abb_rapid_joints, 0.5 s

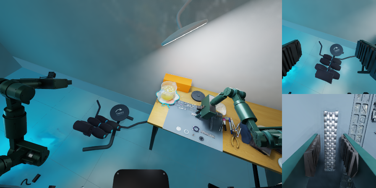R joints -72 65 103 -60 33 83 -82, 536 -430 15, 7 22 -97, 95 -31 0, 29. L joints 57 79 -85 -117 0 103 -17, 551 448 340, 74 -2 -67, -3 -100 0, 80. Torso joints 60. Base. Camera 59 1 830, 64 0 -77, 0 -100 0
T_ROB_R: MoveAbsJ [-72.3,64.9,103.2,-60.1,33.1,82.8,-81.5], vmax, fine, tool0;
T_ROB_R: g_MoveTo 28.7;
T_ROB_L: MoveAbsJ [57.0,79.2,-85.4,-116.7,0.3,102.8,-16.9], vmax, fine, tool0;
T_ROB_L: g_MoveTo 80.0;
Set_torso [59.7];
Set_base [0.0,0.0,0.0];

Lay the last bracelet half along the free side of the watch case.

T_ROB_R: MoveAbsJ [-72.3,65.0,103.2,-60.1,33.1,82.7,-81.6], vmax, fine, tool0;
T_ROB_R: g_MoveTo 8.3;
